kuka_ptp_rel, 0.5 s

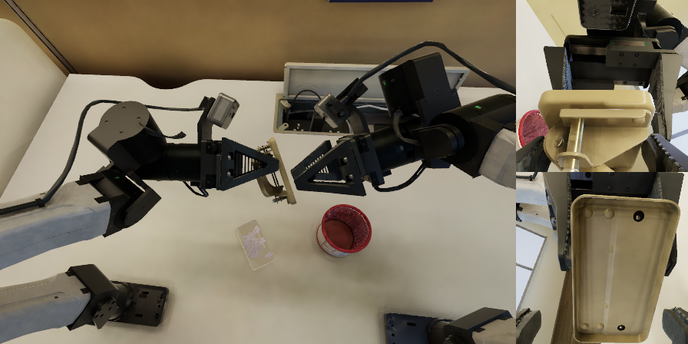R joints 26 87 61 -35 -78 -1, 201 -30 239, -33 92 -19, 53 2 -85, 71. L joints -31 76 30 44 56 -59, 216 19 239, 5 -100 -3, -49 -5 87, 51. Camera 50 2 566, 42 9 -90, 10 -99 -5

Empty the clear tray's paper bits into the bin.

R: PTP_REL {A1 -0.33, A2 3.99, A3 5.97, A4 -17.37, A5 4.67, A6 -14.11}
R: GRIP(71.9)
L: PTP_REL {A1 2.39, A2 5.08, A3 9.16, A4 -18.21, A5 -5.51, A6 -1.76}
L: GRIP(10.3)
